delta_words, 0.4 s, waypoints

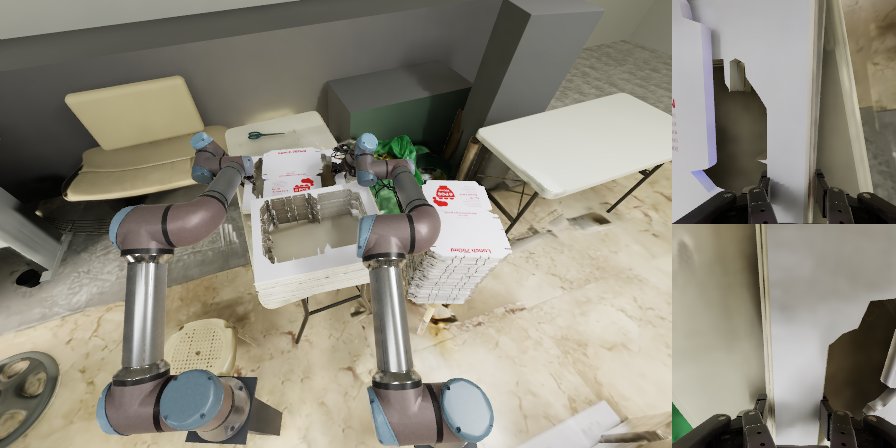R -3 927 1021, -37 86 35, -93 -36 -10, 49. L -431 928 972, 33 93 19, -93 35 -11, 43. Camera 958, -2 79 62, 100 2 0

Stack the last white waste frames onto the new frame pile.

R left 1 up 27 away 2 tipaway 1 close 40 L right 2 up 27 away 2 tipaway 1 close 40
